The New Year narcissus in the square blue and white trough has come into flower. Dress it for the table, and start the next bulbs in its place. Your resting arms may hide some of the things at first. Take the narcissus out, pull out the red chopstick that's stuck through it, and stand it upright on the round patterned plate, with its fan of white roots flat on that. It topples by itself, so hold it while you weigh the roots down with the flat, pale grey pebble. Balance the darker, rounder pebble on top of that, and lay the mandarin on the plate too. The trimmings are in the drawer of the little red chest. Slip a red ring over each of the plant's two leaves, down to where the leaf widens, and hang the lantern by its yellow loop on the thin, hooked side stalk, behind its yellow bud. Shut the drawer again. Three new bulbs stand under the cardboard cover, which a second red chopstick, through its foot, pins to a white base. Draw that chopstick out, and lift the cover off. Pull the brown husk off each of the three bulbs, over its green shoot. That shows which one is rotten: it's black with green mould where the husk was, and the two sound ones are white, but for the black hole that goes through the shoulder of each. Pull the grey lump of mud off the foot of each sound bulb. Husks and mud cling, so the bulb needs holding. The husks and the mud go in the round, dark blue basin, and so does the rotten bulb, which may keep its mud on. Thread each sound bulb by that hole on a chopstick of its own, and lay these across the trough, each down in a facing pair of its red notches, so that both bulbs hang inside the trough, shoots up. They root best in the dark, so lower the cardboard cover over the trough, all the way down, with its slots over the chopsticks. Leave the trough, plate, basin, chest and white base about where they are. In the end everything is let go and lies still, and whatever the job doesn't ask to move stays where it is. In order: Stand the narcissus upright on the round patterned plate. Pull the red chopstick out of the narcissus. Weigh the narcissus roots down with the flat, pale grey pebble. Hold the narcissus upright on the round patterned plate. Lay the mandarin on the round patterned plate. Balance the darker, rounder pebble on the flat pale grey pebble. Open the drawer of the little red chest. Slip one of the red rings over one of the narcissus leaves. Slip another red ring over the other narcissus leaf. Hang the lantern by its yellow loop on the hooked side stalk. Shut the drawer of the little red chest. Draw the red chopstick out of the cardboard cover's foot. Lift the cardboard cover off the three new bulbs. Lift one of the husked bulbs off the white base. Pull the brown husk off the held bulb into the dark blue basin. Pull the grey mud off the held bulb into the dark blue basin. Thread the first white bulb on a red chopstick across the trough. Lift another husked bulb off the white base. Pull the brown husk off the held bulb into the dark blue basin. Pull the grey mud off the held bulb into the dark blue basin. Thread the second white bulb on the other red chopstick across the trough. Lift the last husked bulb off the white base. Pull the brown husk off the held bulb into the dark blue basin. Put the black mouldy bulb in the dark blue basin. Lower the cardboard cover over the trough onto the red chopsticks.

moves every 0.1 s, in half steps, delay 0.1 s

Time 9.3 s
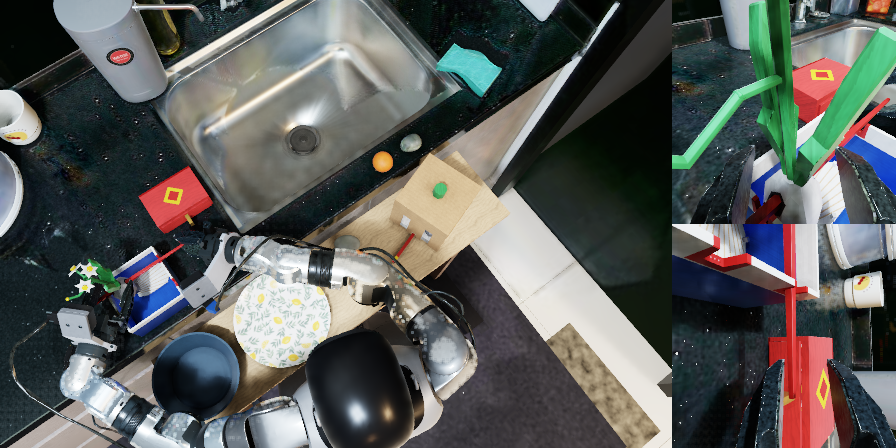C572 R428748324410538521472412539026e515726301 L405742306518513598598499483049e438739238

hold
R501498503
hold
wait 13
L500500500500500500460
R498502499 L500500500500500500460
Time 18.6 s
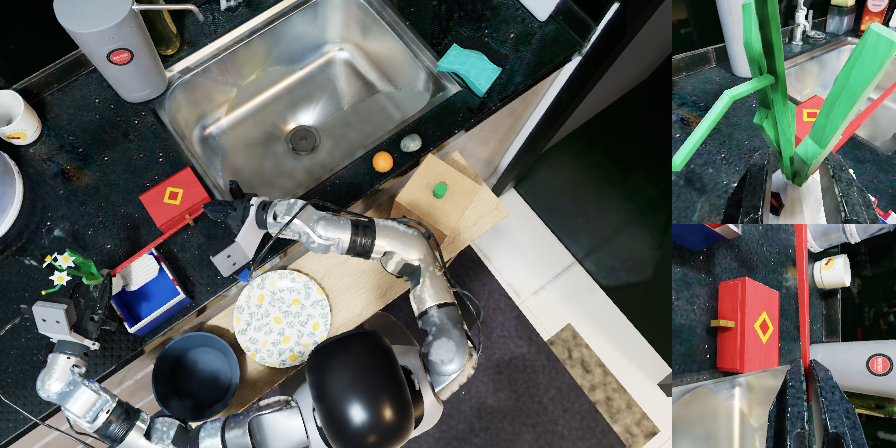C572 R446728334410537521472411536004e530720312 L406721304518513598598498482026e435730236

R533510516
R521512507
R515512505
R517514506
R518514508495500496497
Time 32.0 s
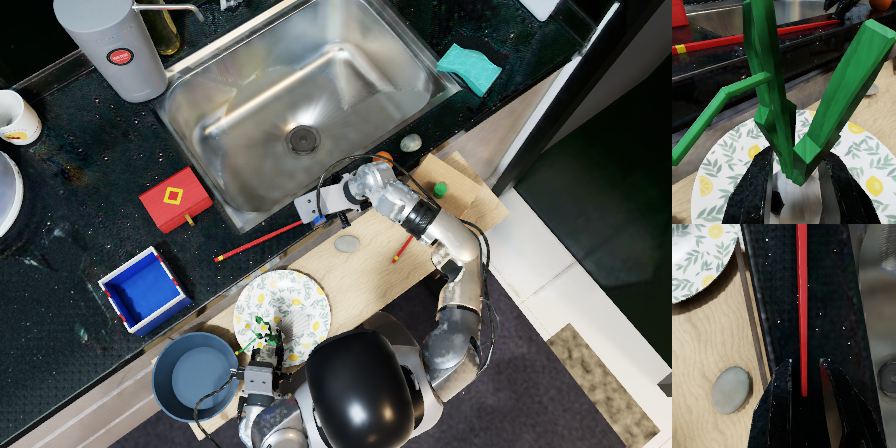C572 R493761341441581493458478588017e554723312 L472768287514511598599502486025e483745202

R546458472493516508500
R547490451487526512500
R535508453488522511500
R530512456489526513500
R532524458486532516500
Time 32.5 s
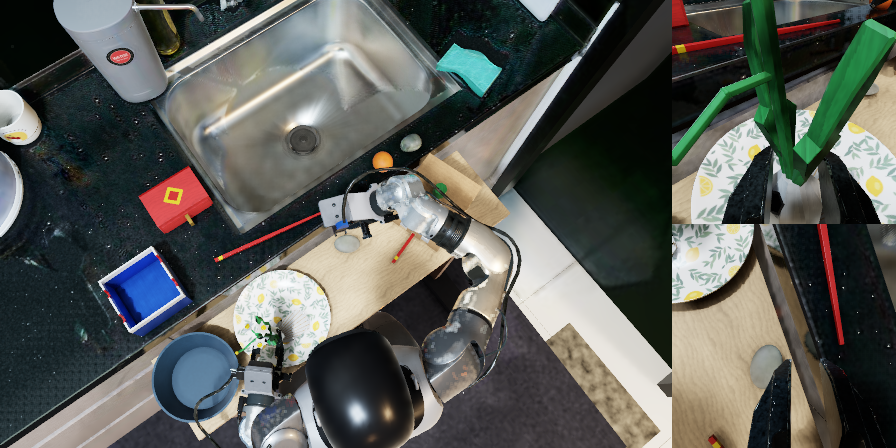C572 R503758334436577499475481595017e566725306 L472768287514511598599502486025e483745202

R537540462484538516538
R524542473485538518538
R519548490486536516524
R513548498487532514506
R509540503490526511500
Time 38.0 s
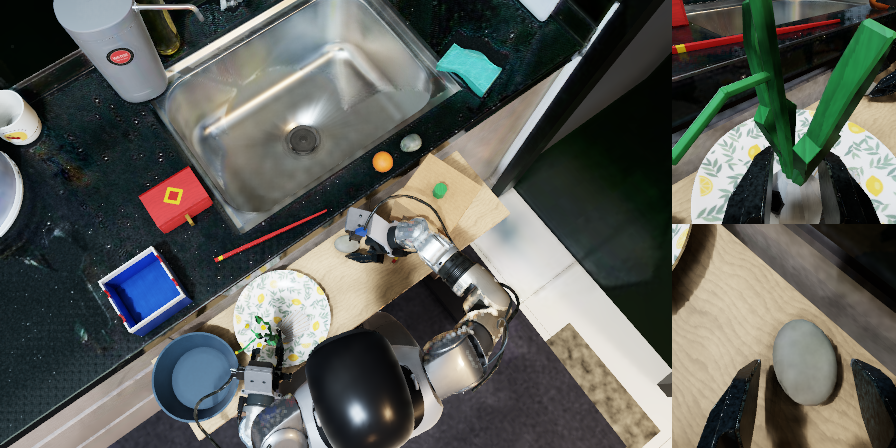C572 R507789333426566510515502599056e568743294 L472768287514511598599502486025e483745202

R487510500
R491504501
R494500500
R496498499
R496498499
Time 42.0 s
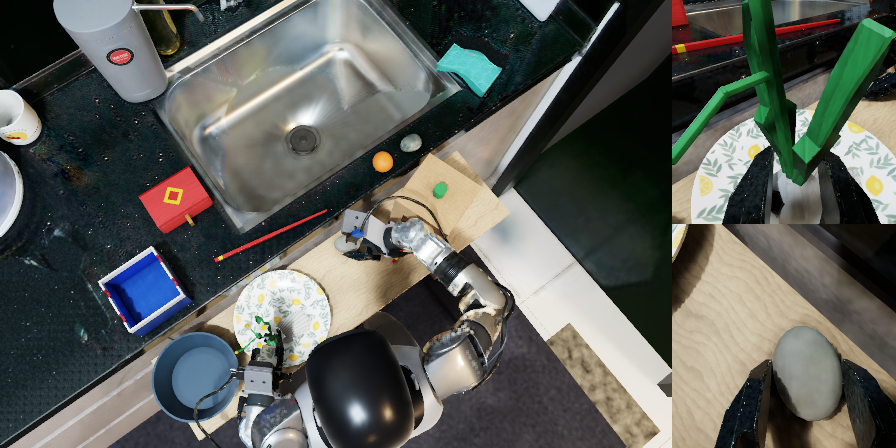C572 R506790333425566510514502599040e566744294 L472768287514511598599502486025e483745202

R500500500500500500460
R500500500500500500460
R500500500500500500460
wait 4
R495474483500498500490
R490448467501496498490
R475446445498488499490
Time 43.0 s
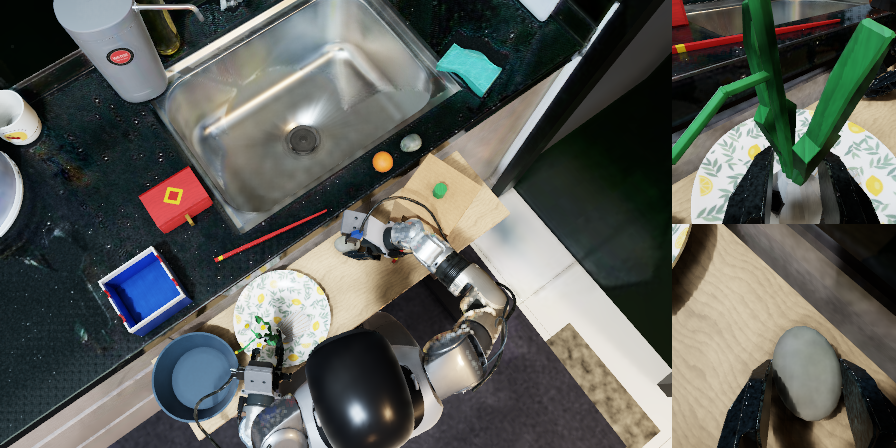C572 R505786331426566510512499599040e567744295 L472768287514511598599502486025e483745202

R465462431496482499490
R464476426496478499490
R461484423498476499490
R456486425498474499490
R456488427500474500490
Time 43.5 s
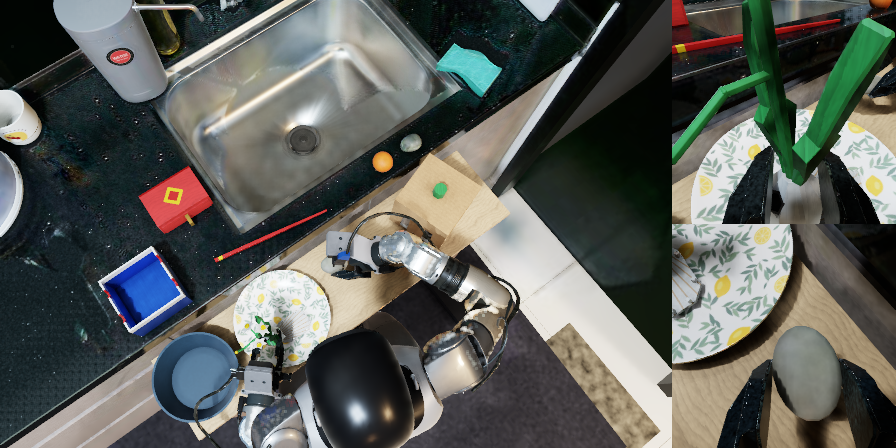C572 R497780316425567497496500600040e567743295 L472768287514511598599502486025e483745202

R456496427498476499490
R456504425498476499490
R460506433500478500490
R476508453501484498490
R482510462501488498490
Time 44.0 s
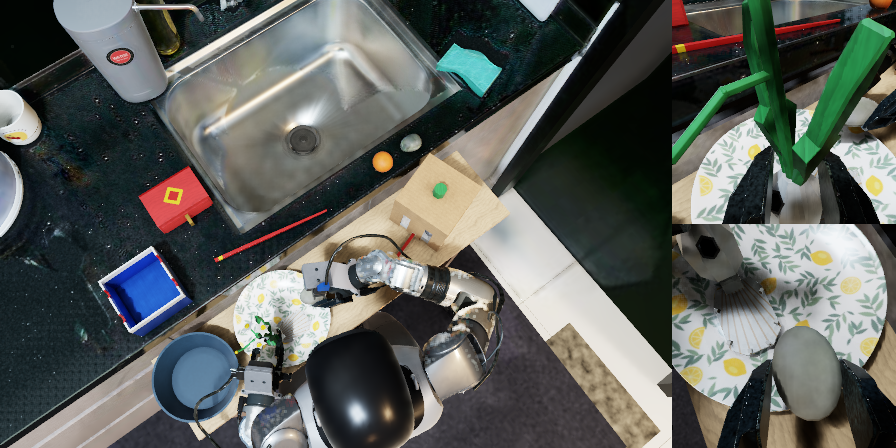C572 R488779301427566483478501598040e562745296 L472768287514511598599502486025e483745202

R480510466500490500490
R478508465500490500490
R483508471500492500490
R487508476500494500490
R490506480500494500490
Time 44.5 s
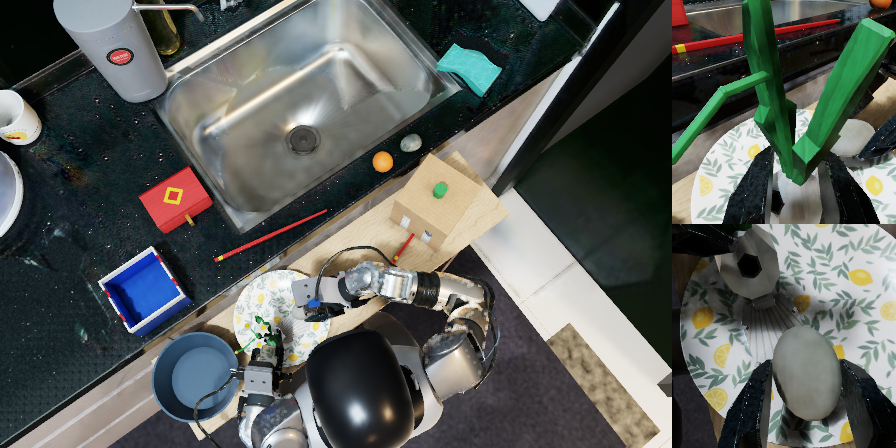C572 R484781295428566478472502596040e559747296 L472768287514511598599502486025e483745202

R491504482
R489504483500494500490
R489504483
R491506484500494500490
R495504490
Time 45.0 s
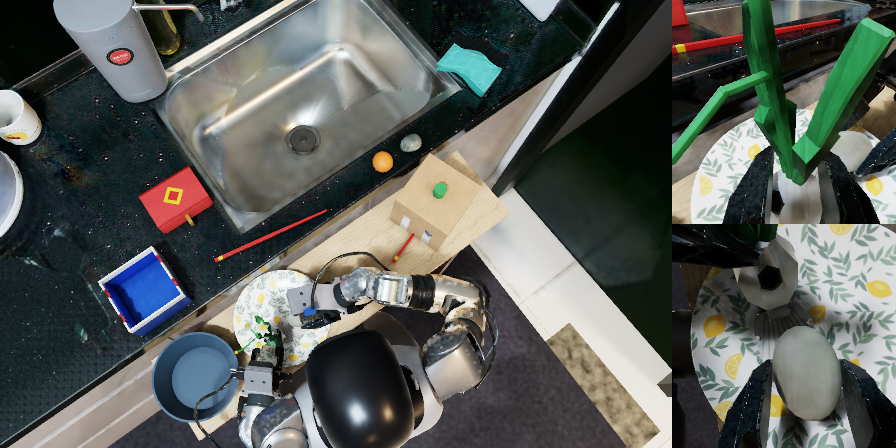C572 R482782292429566476469501595040e557748296 L472768287514511598599502486025e483745202

R498504495
R497500497
R497500497
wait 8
R496506499
R493510495
R493510495
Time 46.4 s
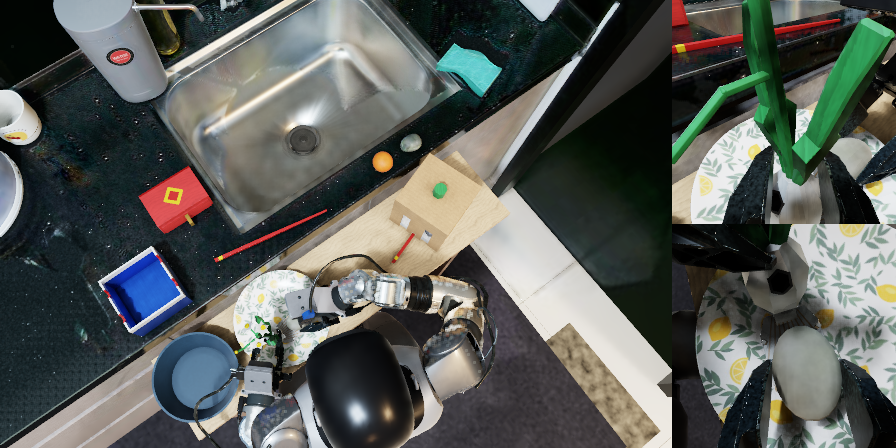C572 R482783291429566475468502595040e556748296 L472768287514511598599502486025e483745202

R494510494
R492512493
R492512493
R496514494
R499514496
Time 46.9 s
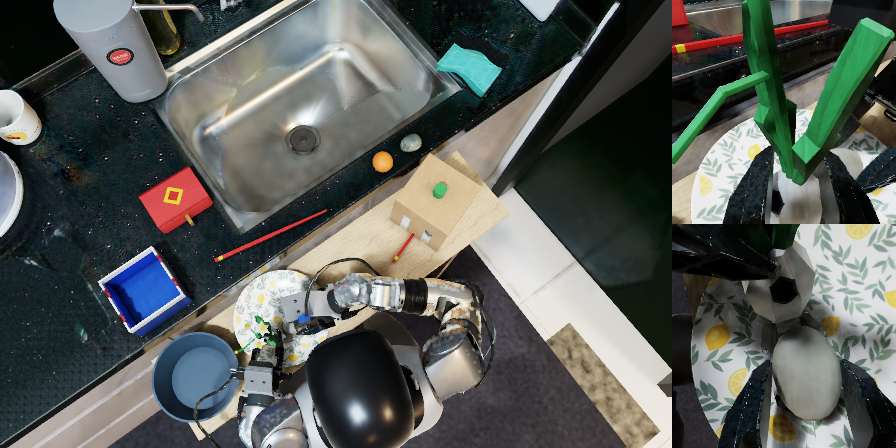C572 R480785290429566475468501595040e555749295 L472768287514511598599502486025e483745202

R501512496
R502512494
R502514494
R502516494
R502514494
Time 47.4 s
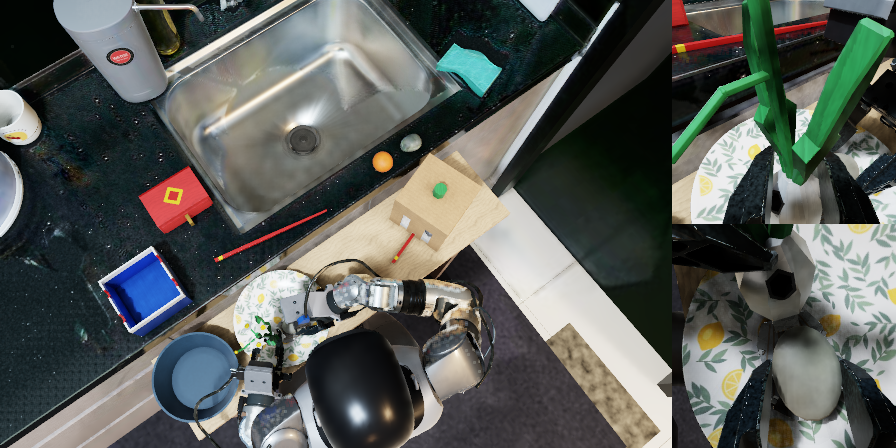C572 R480787290429566476468500595040e554750295 L472768287514511598599502486025e483745202

R502514494
R502514494
R505516493
R500500500500500500490
R500500500
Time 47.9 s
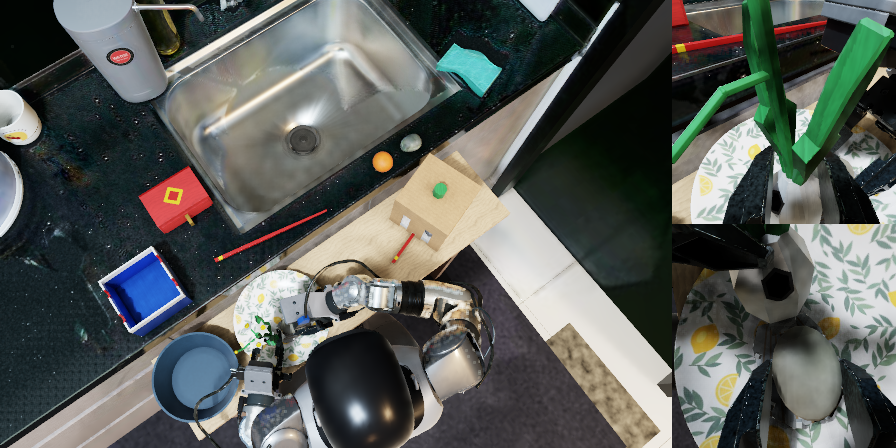C572 R479787290428565476467499594040e554750294 L472768287514511598599502486025e483745202

hold
hold
hold
R505500498
R508498496496502499490
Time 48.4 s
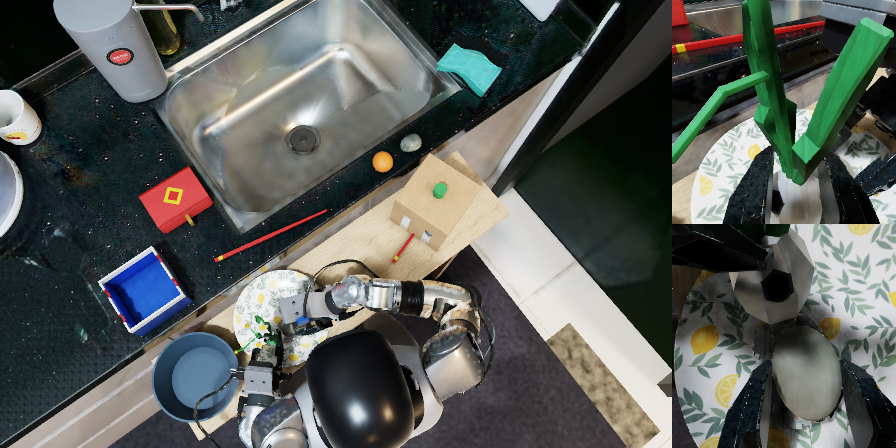C572 R479787290428566476467499595040e554750294 L472768287514511598599502486025e483745202

R508496494
R508496494496504499490
R505502491
R503506492
R502510494
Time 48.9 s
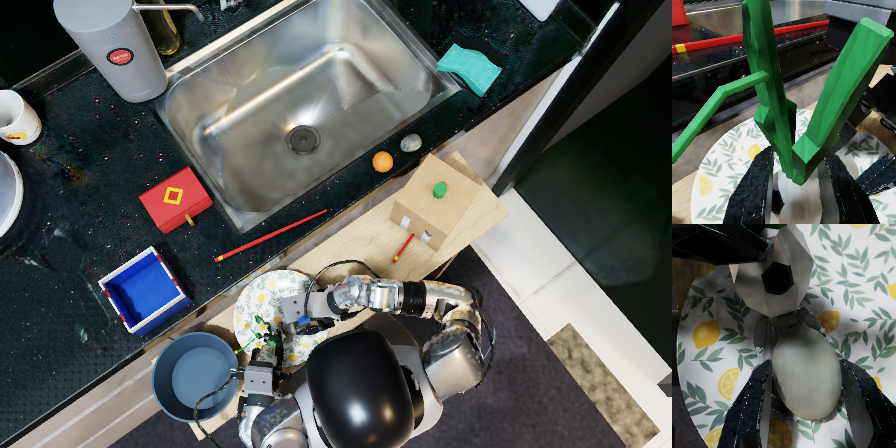C572 R480787291429567477469499595040e555750294 L472768287514511598599502486025e483745202

R502512494
R503514492
R505516493
R506516494
R508516494
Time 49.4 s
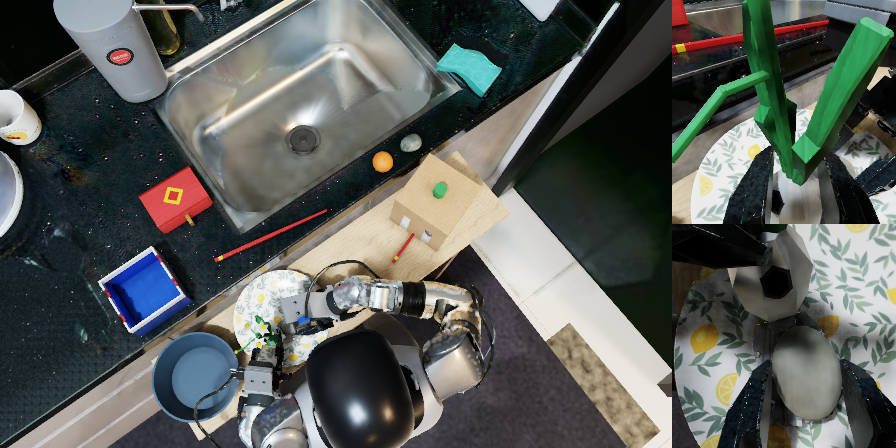C572 R479787290427565477468499595040e555750294 L472768287514511598599502486025e483745202

R509516493495500496490
R500500500500500500490
hold
hold
hold
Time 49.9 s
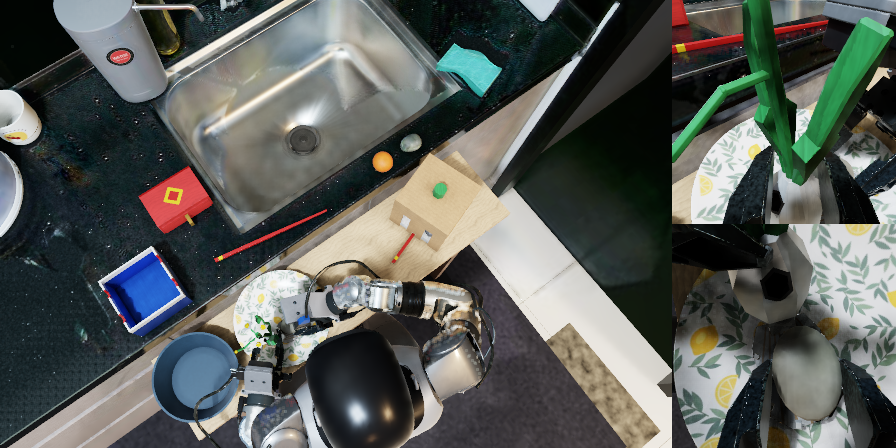C572 R479787290427564476468499595040e554750294 L472768287514511598599502486025e483745202

hold
R503500497
R506498496497500497490
R506498494495500496490
R507496492495500496490
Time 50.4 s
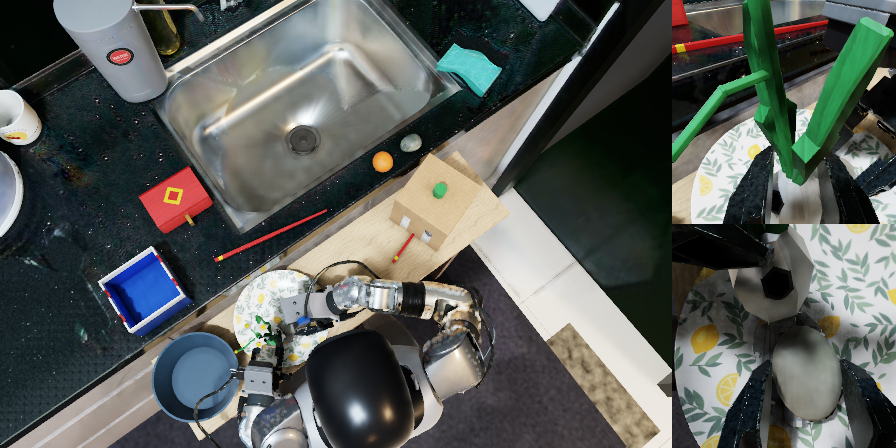C572 R479787290428566477469499595040e554750294 L472768287514511598599502486025e483745202

R504500495
R502504494
R499508496
R501510496
R501514496
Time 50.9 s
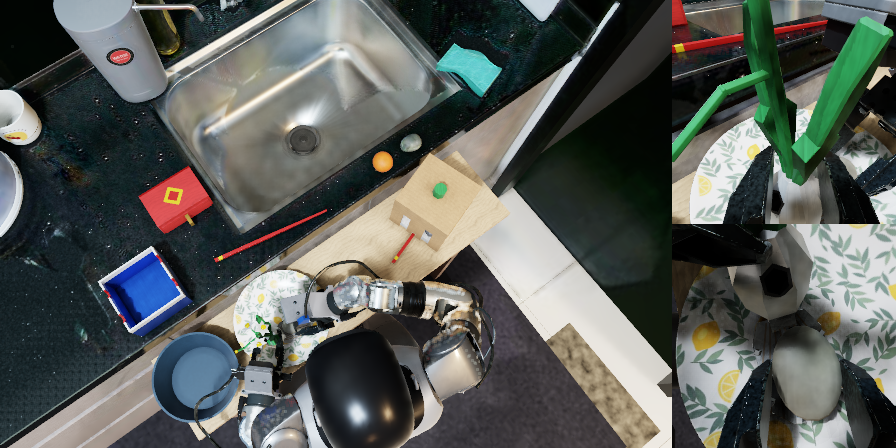C572 R479787290428566477469500595040e555750294 L472768287514511598599502486025e483745202

R504516495
R506516496
R500500500500500500490
hold
hold
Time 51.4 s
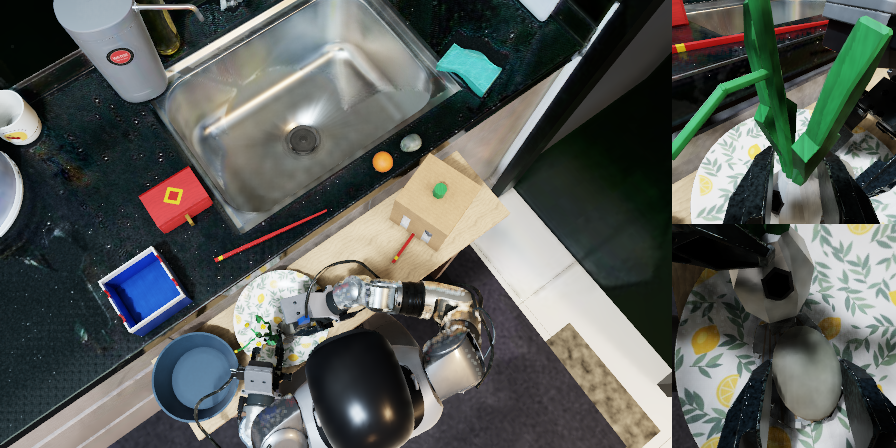C572 R479788290428565476468499595040e554750294 L472768287514511598599502486024e483745202

hold
hold
R503498499
R503494497
R506494496
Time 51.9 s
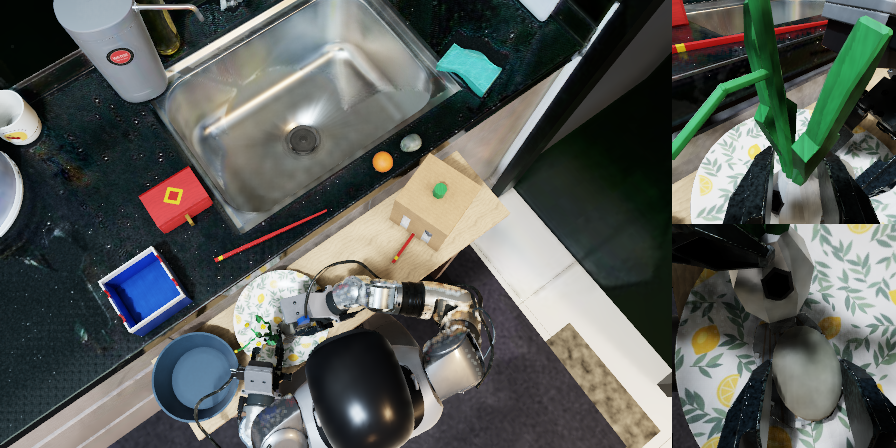C572 R479788290428565476468500595040e555750294 L472768287514511598599502486024e483745202

R506496494
R503500492
R500504494
R499504496
R499504496
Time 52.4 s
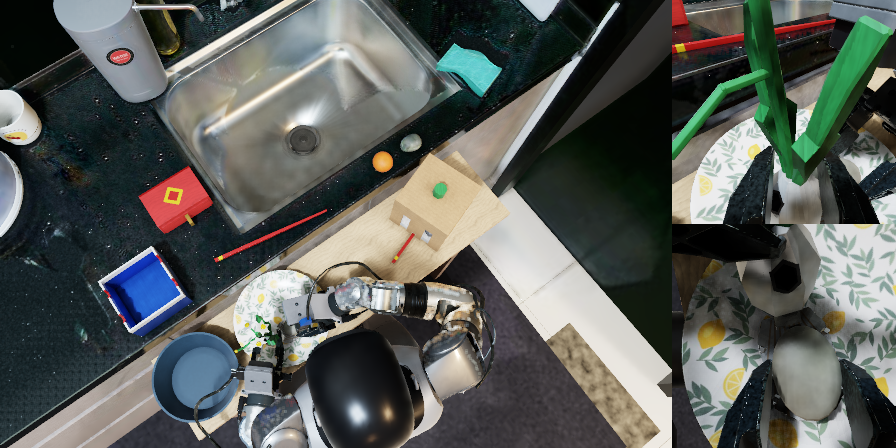C572 R480787289428565476468500595040e555750293 L472768287514511598599502486024e483745202

R501504496
R501502498
R501502498
R501504498
hold
hold
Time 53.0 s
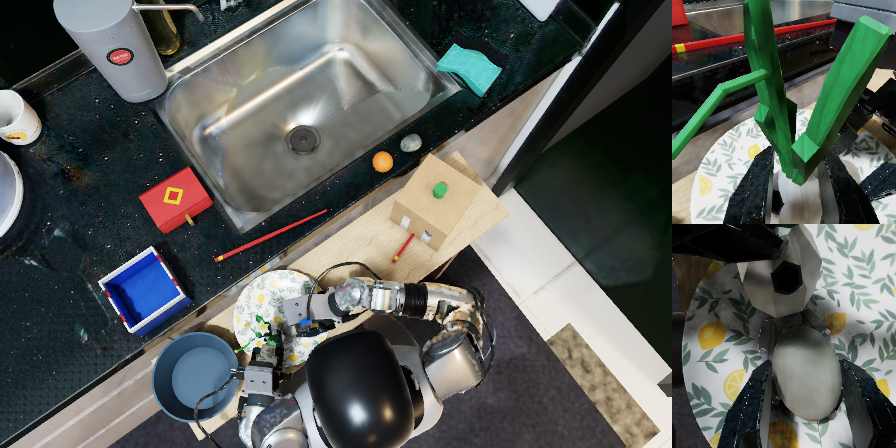C572 R480787289428565476468499595040e555750293 L472768287514511598599502486024e483745202

hold
hold
hold
hold
hold
